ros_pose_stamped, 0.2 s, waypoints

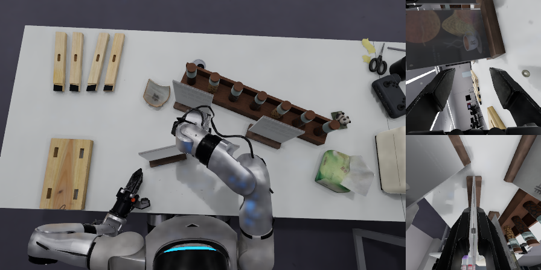R 285 -30 158, -3 -11 -99, 97 -26 0, 6. L 192 161 78, 89 -40 -20, -16 14 -98, 55. Camera 155 2 849, 20 -5 -98, -2 -100 5
right_pose: {position: {x: 0.2848, y: -0.0301, z: 0.1578}, orientation: {x: 0.793, y: 0.607, z: -0.044, w: 0.033}}
right_gripper: {position: 0.0060}
left_pose: {position: {x: 0.1918, y: 0.1614, z: 0.0779}, orientation: {x: -0.399, y: 0.664, z: -0.519, w: 0.361}}
left_gripper: {position: 0.0554}

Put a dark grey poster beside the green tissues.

right_pose: {position: {x: 0.2764, y: -0.0456, z: 0.1729}, orientation: {x: 0.791, y: 0.610, z: -0.046, w: 0.031}}
right_gripper: {position: 0.0000}
left_pose: {position: {x: 0.1918, y: 0.1613, z: 0.0778}, orientation: {x: -0.400, y: 0.665, z: -0.519, w: 0.360}}
left_gripper: {position: 0.0564}
